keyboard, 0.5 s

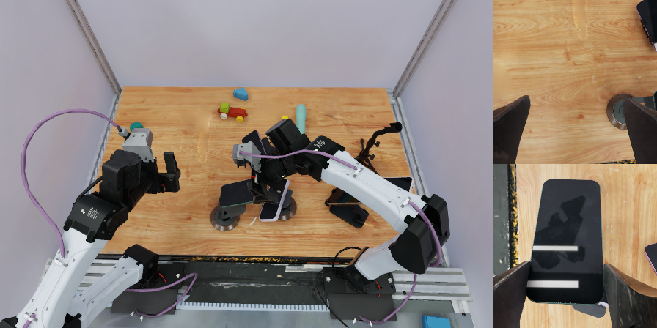R 15 757 377, -71 70 -1, 3 4 100, 71. L -234 702 403, 15 50 85, 99 -9 -12, 91. Camera 959, -1 86 51, 100 1 0

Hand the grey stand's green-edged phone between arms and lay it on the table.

R> a44 f15 w48 i8 e16 j7 x22 L> a14 r1 w38 k13 q13 l7
